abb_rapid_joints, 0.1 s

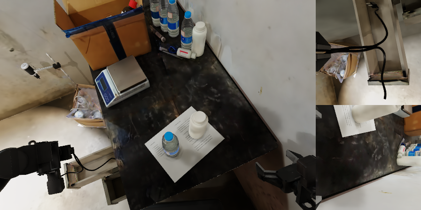R joints 54 -7 -42 -160 -22 48 31, 257 -328 129, 80 21 -57, 26 -97 1, 107. L joints -76 91 -88 -114 -57 -45 -48, 359 434 69, 32 13 -94, -12 99 10, 7. Camera 152 -15 832, 44 7 -89, -7 -99 -11
T_ROB_R: MoveAbsJ [54.1,-7.3,-41.9,-160.0,-22.5,47.6,30.9], vmax, fine, tool0;
T_ROB_R: g_MoveTo 106.6;
T_ROB_L: MoveAbsJ [-76.1,91.2,-88.3,-113.9,-56.9,-45.5,-47.6], vmax, fine, tool0;
T_ROB_L: g_MoveTo 7.1;

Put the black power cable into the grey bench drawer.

T_ROB_L: MoveAbsJ [-74.6,88.8,-89.7,-113.7,-57.4,-41.9,-47.7], vmax, fine, tool0;
T_ROB_L: g_MoveTo 0.0;
